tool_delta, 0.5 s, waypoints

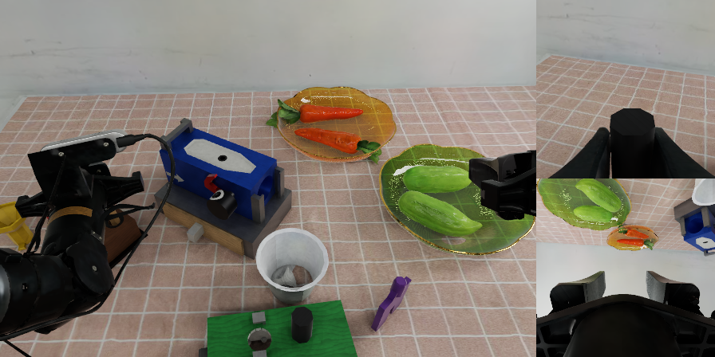R 222 259 266, -14 53 84, -99 0 -16, 51. L -259 360 388, -28 19 94, 96 0 29, 20. Camera 529, -2 71 70, 100 3 0

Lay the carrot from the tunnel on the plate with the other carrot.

R500500500500500500501 L496499499500501500480
